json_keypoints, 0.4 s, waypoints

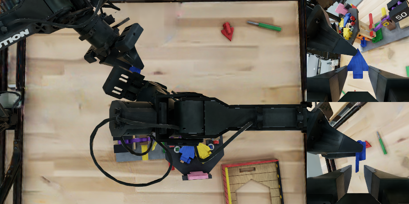R 86 58 226, 48 43 -76, -29 -74 -61, 20. L 121 62 212, -55 -64 -54, 0 65 -76, 38. Camera 3 -4 870, 5 3 -100, 0 -100 -3
{"right": {"points": [27.8, 5.5, 317.6, 91.5, 72.4, 238.4, 79.9, 42.7, 214.1]}, "left": {"points": [186.1, 138.8, 276.6, 120.5, 80.6, 189.9, 120.6, 43.4, 233.8]}}

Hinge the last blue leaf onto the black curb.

{"right": {"points": [34.5, 11.4, 307.2, 98.2, 78.4, 228.1, 86.4, 48.4, 203.6]}, "left": {"points": [186.2, 138.6, 276.7, 120.6, 68.2, 204.3, 120.7, 55.3, 219.5]}}
